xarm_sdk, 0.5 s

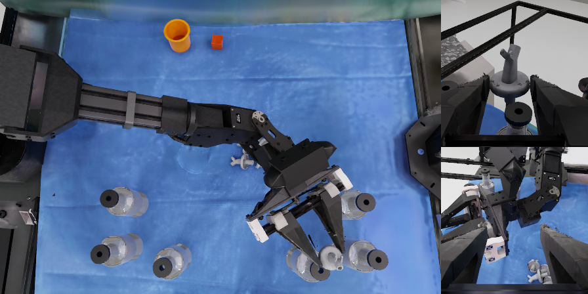R -40 -233 336, -13 98 -14, 99 14 1, 42. L -180 -129 215, -86 -50 -7, -51 86 6, 32. Camera -142 5 680, 24 4 -97, 1 -100 -4
right.set_servo_cartesian([-40.0, -232.7, 335.8, 174.9, -81.8, 102.9])
right.set_gripper_position(517)
left.set_servo_cartesian([-180.1, -128.8, 215.3, 140.9, -84.5, -110.5])
left.set_gripper_position(390)

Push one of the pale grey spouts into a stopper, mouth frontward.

right.set_servo_cartesian([-39.9, -232.7, 335.7, 174.4, -81.7, 103.3])
right.set_gripper_position(525)
left.set_servo_cartesian([-198.4, -132.7, 197.9, 148.5, -88.5, -117.0])
left.set_gripper_position(0)
